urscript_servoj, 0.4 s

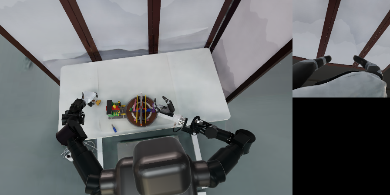R joints 39 -42 21 107 122 4 -22, 396 -72 282, 97 15 21, -7 94 -35, 39, tips -32 126 186, -37 180 193, -34 130 137, -57 133 135, -75 133 133. L joints -76 30 53 -43 44 14 -22, 509 356 45, -10 -26 -96, 92 -40 2, 45, tips 50 121 184, 56 181 191, 48 129 136, 70 130 131, 89 132 128. Camera 40 19 1244, 36 -2 -93, -8 -100 -2
servoj([0.6796, -0.7394, 0.3587, 1.8647, 2.1256, 0.0748, -0.3907]) # right
rq_move(147) # right
set_thumb([-0.032, 0.126, 0.186]) # right
set_index([-0.037, 0.180, 0.193]) # right
set_middle([-0.034, 0.130, 0.137]) # right
set_ring([-0.057, 0.133, 0.135]) # right
set_little([-0.075, 0.133, 0.133]) # right
servoj([-1.3239, 0.5305, 0.9163, -0.7555, 0.7733, 0.2455, -0.3905]) # left
rq_move(129) # left
set_thumb([0.050, 0.121, 0.184]) # left
set_index([0.056, 0.181, 0.191]) # left
set_middle([0.048, 0.129, 0.136]) # left
set_ring([0.070, 0.130, 0.131]) # left
set_little([0.089, 0.132, 0.128]) # left

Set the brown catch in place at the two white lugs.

rq_move(136) # right
set_thumb([-0.032, 0.126, 0.185]) # right
set_index([-0.037, 0.179, 0.193]) # right
servoj([-1.2737, 0.4938, 0.9226, -0.6802, 0.7902, 0.2605, -0.4349]) # left
rq_move(138) # left
set_ring([0.069, 0.130, 0.131]) # left
